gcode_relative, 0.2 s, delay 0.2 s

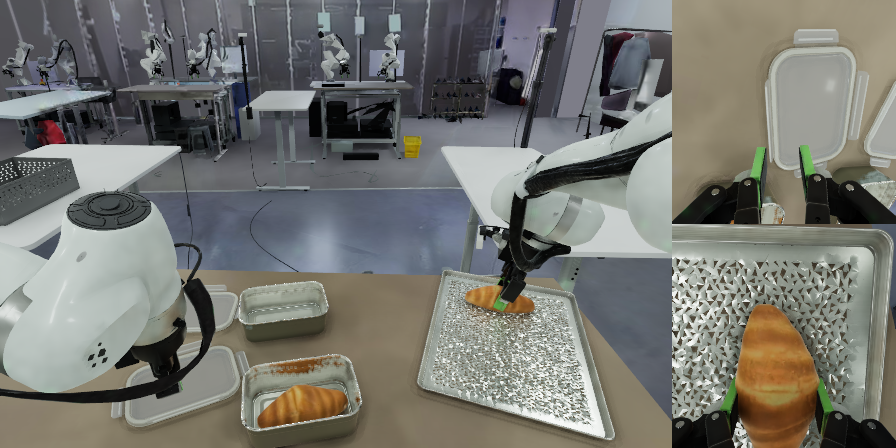R 661 -413 22, 9 25 -96, 93 -36 -1, 63. L 347 214 110, 30 14 -95, 85 41 32, 28. Camera -80 -44 573, 90 1 -44, 1 -100 -1

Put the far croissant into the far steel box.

T1 G91 G1 X-2.6 Y21.9 Z33.8 A-0.2 B-0.2 C1.4 S22.8
T2 G91 G1 X0.0 Y0.0 Z0.0 A0.0 B0.0 C0.0 S28.7
